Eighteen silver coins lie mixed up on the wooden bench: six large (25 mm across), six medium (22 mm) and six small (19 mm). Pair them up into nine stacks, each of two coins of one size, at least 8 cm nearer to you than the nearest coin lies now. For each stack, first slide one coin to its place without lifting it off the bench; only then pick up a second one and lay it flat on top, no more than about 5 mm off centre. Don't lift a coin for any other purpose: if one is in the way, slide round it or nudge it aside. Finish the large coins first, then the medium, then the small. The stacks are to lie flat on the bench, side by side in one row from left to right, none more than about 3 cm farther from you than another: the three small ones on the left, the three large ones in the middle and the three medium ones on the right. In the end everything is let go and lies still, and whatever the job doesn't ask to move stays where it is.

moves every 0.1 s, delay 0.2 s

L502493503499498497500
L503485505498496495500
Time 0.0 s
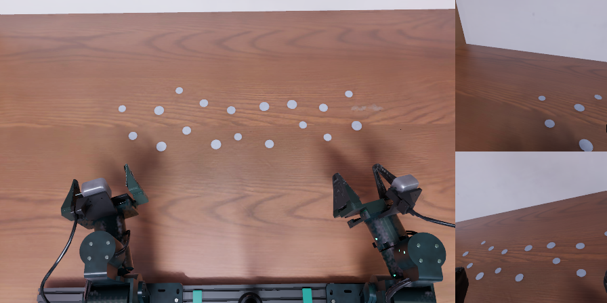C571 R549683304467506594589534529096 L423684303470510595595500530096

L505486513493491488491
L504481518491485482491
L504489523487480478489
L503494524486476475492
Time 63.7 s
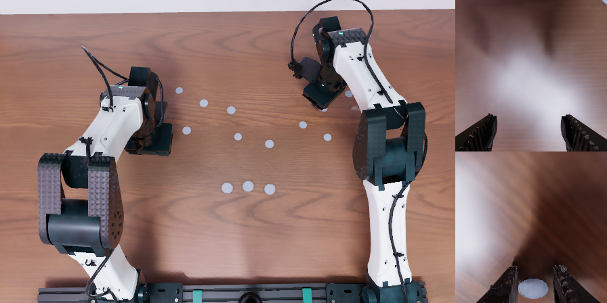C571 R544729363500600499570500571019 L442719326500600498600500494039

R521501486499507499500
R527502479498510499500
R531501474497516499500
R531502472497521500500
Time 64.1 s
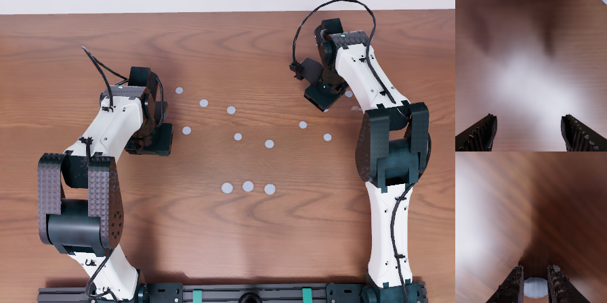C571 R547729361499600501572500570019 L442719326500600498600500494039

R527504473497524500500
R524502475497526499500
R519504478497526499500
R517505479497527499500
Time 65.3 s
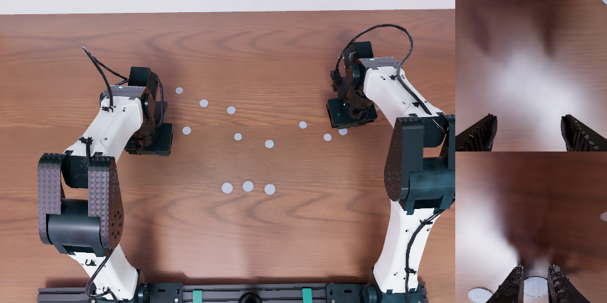C571 R557729346499600500600501509019 L442719326500600498600500494039

R506499477498528499500
R502500475499527499500
R495500470499524499500
R488500464498521500500
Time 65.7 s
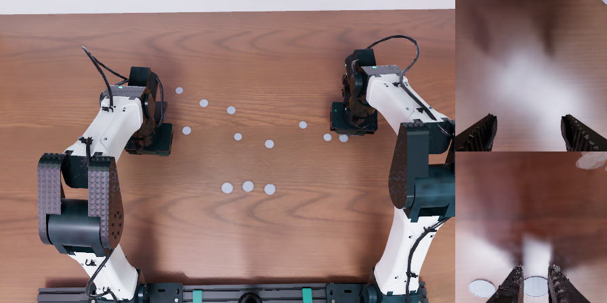C571 R558729341499600500599501484019 L442719326500600498600500494039

R486499461498515500500
R485501461498510500500
R482502457500506500500
R481503447497503500500
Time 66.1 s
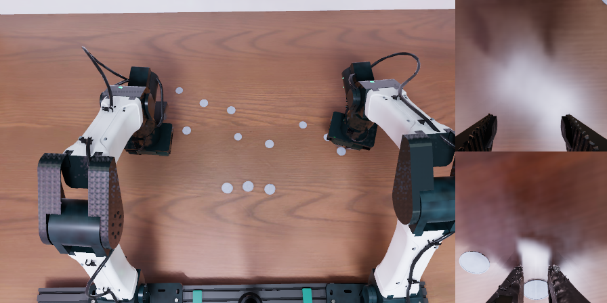C571 R556729335500600501596501471019 L442719326500600498600500494039

R489504468
R492505473498499500500
R493506473498497500500
R492504469497496500500
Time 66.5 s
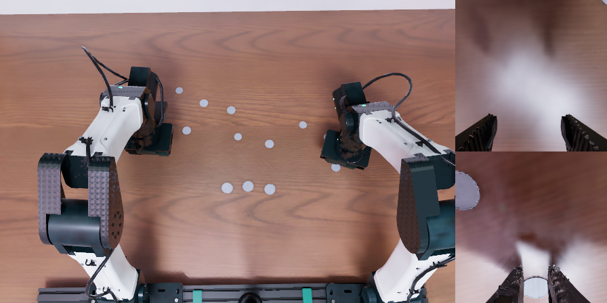C571 R552729323500600502595500469019 L442719326500600498600500494039

R495502475496497500500
R496503478496497500500
R496504480497497500500
R496504479497497500500
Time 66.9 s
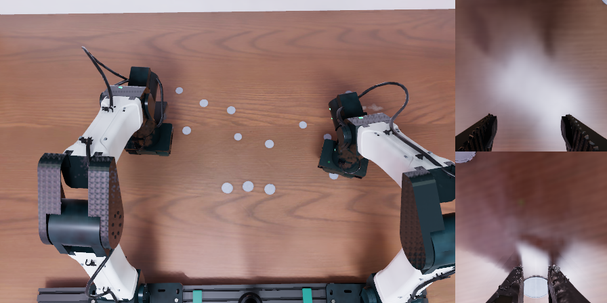C571 R550729318500600501596500472019 L442719326500600498600500494039

R497504480497497500500
R497503481497497500500
R497503481497496500500
R497502481497496500500
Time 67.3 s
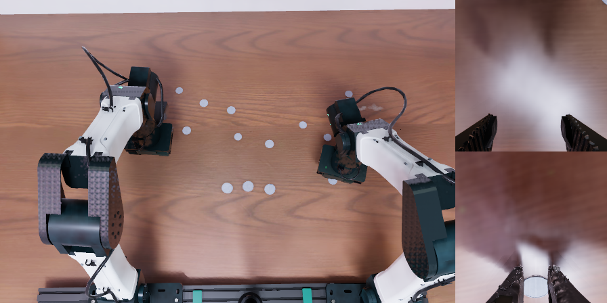C571 R549729315500600501597500474019 L442719326500600498600500494039

R498500484497497500500
R498500487497497500500
R499501490
R498501491498498500512
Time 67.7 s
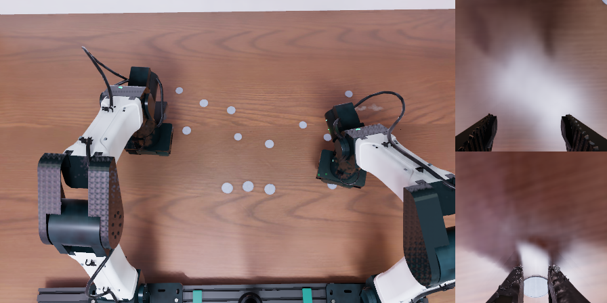C571 R549729312500600501597500476019 L442719326500600498600500494039

R499501491498498500512
R498501491498498500506
R498501492
R498501491
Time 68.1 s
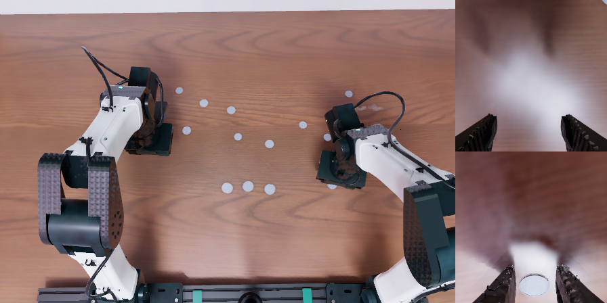C571 R549729312501600501597499476030 L442719326500600498600500494039

R498501492
R498501492
R498501492
R498501492
R498501492
R500500500500500500500
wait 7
R498486509506500501500 L494489513505498500500
R496472520512500503500 L489478525511497499500
R505464519509501502500 L472482535511492500500
R515460516506502501500 L459491538509488500500
R535462518504504500506 L456505535506487500500
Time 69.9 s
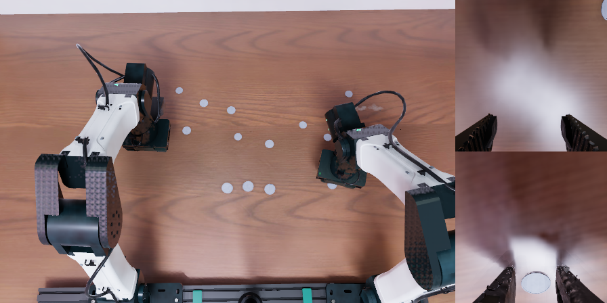C571 R549726313500600504597501476030 L439716331500600504600500498039

R553463522505506500506 L459521528502488500500
R565465525505506500505 L472526517499492500500
R569468526505505499500 L481522513500495500500
R571477524503504499500 L491520507
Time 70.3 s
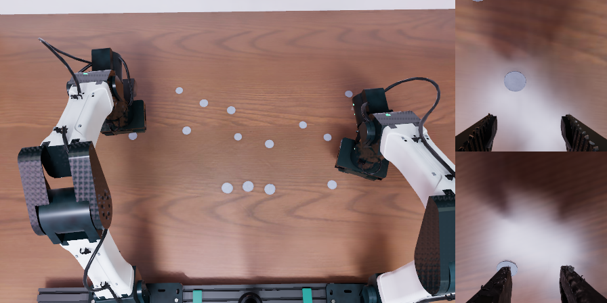C571 R563717317500600501595501467036 L425719341499600509599500512039

R571487521500504499500 L496521501499498499500
R572494519499504499500 L499524493496499499500
R572494520501504499500 L501529487494499499500
R565495519502503499500 L501527486494499499500
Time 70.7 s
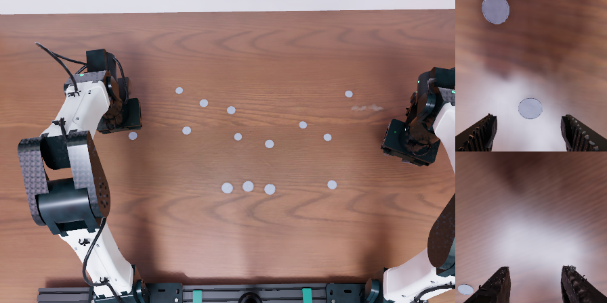C571 R586713323500600500591500458037 L423722344498599512599500513039

R557496516502503499500 L501524488495499499500
R540500512 L500521490496499499500
R529502509502501499500 L500521491496499499500
R516505504 L501522490495499499500
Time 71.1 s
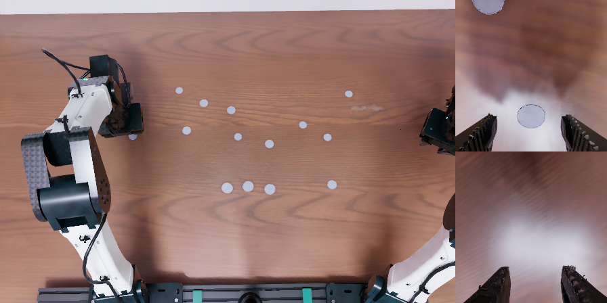C571 R605714328500600500588500453037 L423726343498599511599500513039

R510506501500500499500 L501522490495499499500
R506508498 L501521490496499499500
R504512495499500500500 L501521490496499499500
R504511494 L501515489496499499500
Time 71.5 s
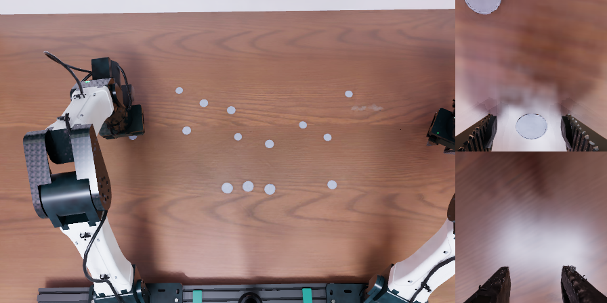C571 R607716328499600499589500454037 L423729343498599511599500513039

R504508495 L501511489495499499500
R505504497 L501509489496499499500
R506502498 L501507490496499499500
R506502498 L501507490496499499500
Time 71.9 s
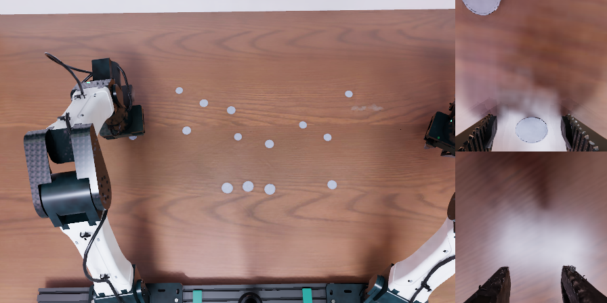C571 R606718327499600498589500454037 L423729343498599511599500513039

R506502498 L501507490496499499500
R506502498 L501507491496499499500
R506502498 L501507491496499499500
R506502498 L501507491496499499500
R505502498 L501507491496499499500
R503501499 L501507491496499499500
L501507491497499499500
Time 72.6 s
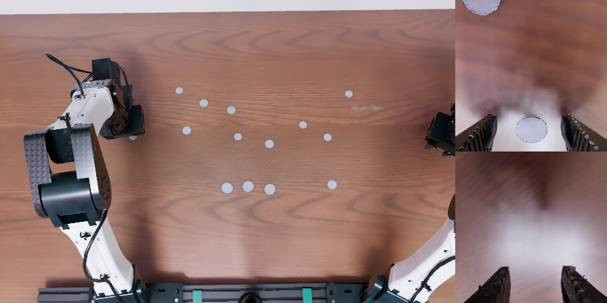C571 R607719327499600499589500453037 L423729343498599511599500513039

L501507491497499499500
L501507491497499499500
L501507491496499499500
L501507491496499499500
L501507492497499499500
L501507492497499499500
L501507492497499499500
L501507492497499499500
L501507492497499499500
L501507492497499499500
L501507488497499499500
L502507485497499499500
L501507486497499499500
L501507489497499499500
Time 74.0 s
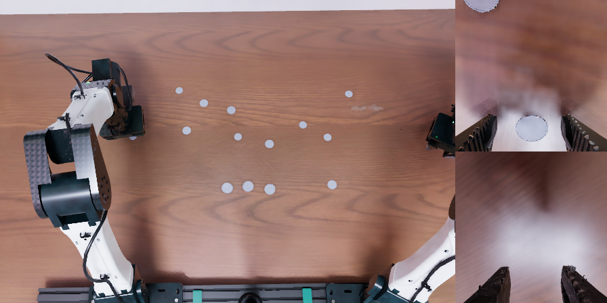C571 R607719327499600498588500453037 L423729342498599510599500513039

L501507492497499499471
L501507492497499500471
L501507493498500500486
L501506495498499500490
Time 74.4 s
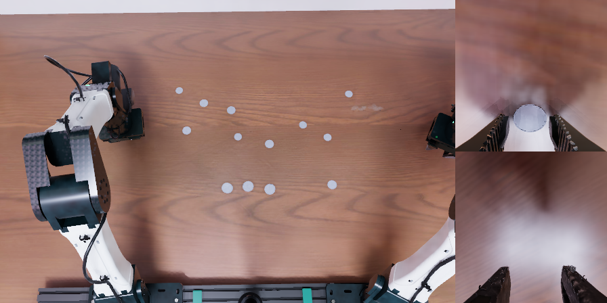C571 R607719327499600498588500453037 L423729341498600510599500514021

L502506493497499500490
L502506493497500500490
L499483513506500501490
L498461531513501502490
L507454526511504502490
L517449519510506501490
L542450507509512501490
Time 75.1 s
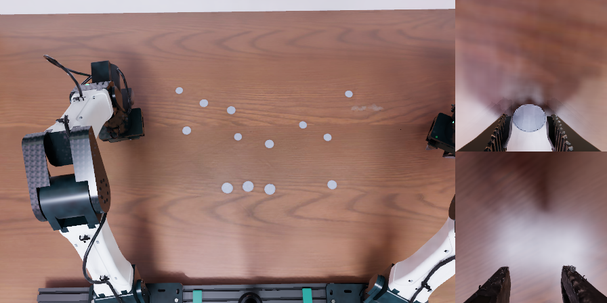C571 R607719327499600498588500453037 L422727342498599511599500514021

L564453501508518501490
L581463494507522500490
L585476486505522500490
L585486481504521499490
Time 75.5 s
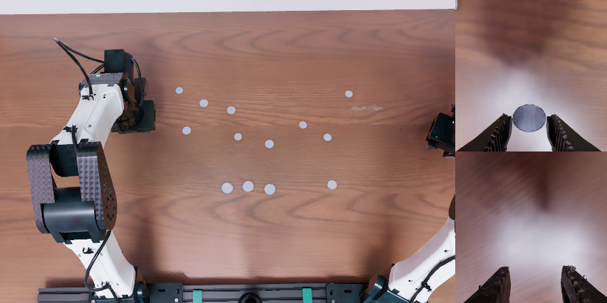C571 R607719327499600498588500453037 L439715341500599515600500497021

L585489479503521499490
L584492478502520499490
L584494479501520500490
L584497479501520500490
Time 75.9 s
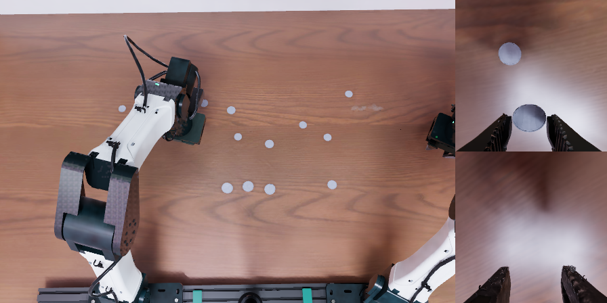C571 R607719327499600498588500453037 L468715333504599513596500471021

L585501483501520500490
L586500484501520500490
L587497484502520499490
L589493485503520498490
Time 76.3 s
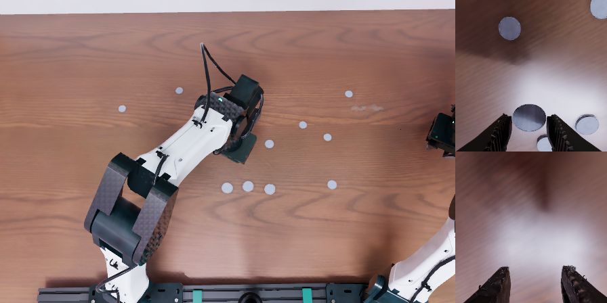C571 R607719327499600498588500453037 L495717324505600507585499448021

L589491485503520497490
L589492483503520497490
L589494482503521497490
L580496483503520497490
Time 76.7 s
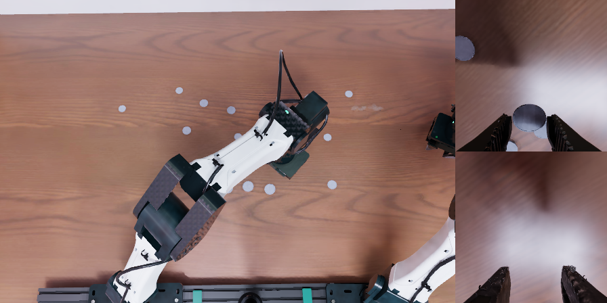C571 R607719327499600498588500453037 L522717317506600505571499430021

L570498485503519497490
L550501491503514497490
L537503495503511497490
L521505497502507498490
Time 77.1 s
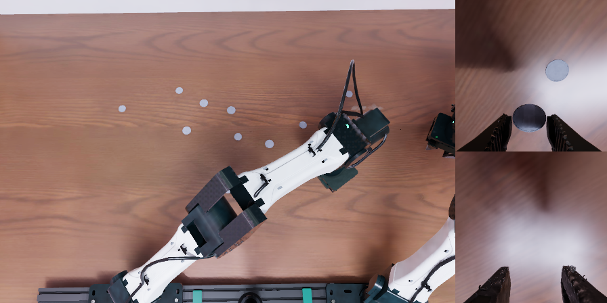C571 R607719327499600498588500453037 L545718311508600504557499418021

L512508498502505499490
L506509497501503500490
L504512496501503500490
L503513497
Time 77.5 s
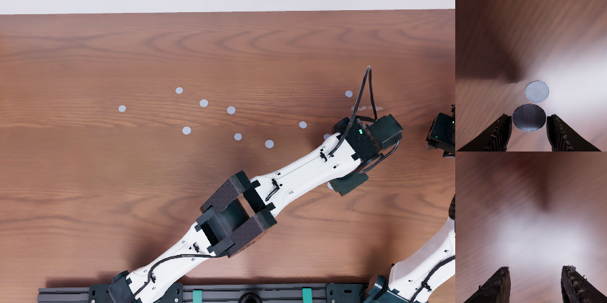C571 R607719327499600498588500453037 L547720310507600504554499416021

L503509497
L506502498501503499490
L507500498502503499490
L507500498502503499490
